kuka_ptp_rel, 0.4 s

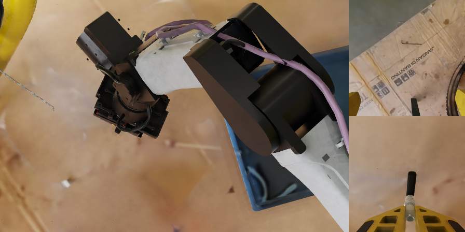R joints 41 173 101 -20 0 65, 306 -191 51, -2 -2 -100, -40 -92 2, 8. L joints 13 78 99 -84 6 10, 275 503 658, 45 -1 -89, 1 -100 2, 94. Camera -9 2 1289, 25 -21 -95, -2 -98 21

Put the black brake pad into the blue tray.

R: PTP_REL {A1 -3.91, A2 -8.17, A3 -10.82, A4 2.70, A5 0.05, A6 -3.88}
R: GRIP(0.0)
L: GRIP(94.4)
